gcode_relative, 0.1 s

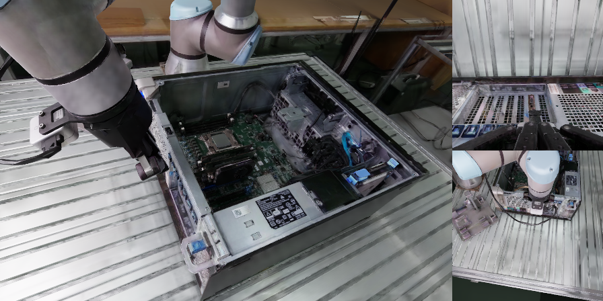R 463 -215 154, -1 35 -94, -100 -1 0, 0. Camera 717 -271 494, -55 39 -74, 42 90 16

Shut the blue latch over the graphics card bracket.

G91 G1 X0.1 Y0.7 Z-0.1
